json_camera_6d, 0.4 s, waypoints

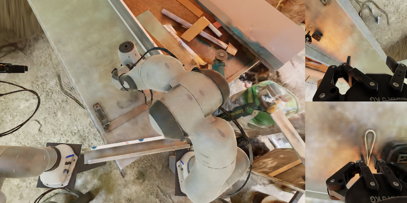R -111 -141 1019, 0 28 96, -72 -67 20, 25. L -543 -135 639, 3 -19 98, -100 -9 1, 88. Camera 955, 0 -28 -96
{"right": {"position": [-0.111, -0.141, 1.019], "rotation": [-0.695, 0.691, -0.199, -0.719, -0.667, 0.195], "gripper": 0.025}, "left": {"position": [-0.543, -0.135, 0.639], "rotation": [-0.086, 0.977, 0.197, -0.996, -0.091, 0.014], "gripper": 0.088}}

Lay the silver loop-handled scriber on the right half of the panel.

{"right": {"position": [-0.112, -0.140, 1.027], "rotation": [-0.696, 0.689, -0.201, -0.718, -0.669, 0.193], "gripper": 0.025}, "left": {"position": [-0.543, -0.135, 0.639], "rotation": [-0.086, 0.977, 0.197, -0.996, -0.091, 0.014], "gripper": 0.088}}
